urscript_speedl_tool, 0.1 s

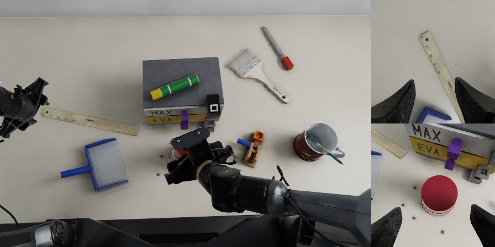R 25 704 187, -26 83 49, 90 2 43, 88. L -378 711 310, 0 95 31, 56 -25 79, 52. Camera 848, 2 93 36, 100 -2 0

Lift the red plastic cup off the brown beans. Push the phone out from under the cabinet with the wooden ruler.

speedl(in_tool([0.002, 0.003, -0.003, 0.00, 0.00, 0.00]), a=5) # right
rq_move(31) # right
speedl(in_tool([0.068, 0.033, 0.086, 0.35, -0.30, -0.51]), a=5) # left
rq_move(126) # left
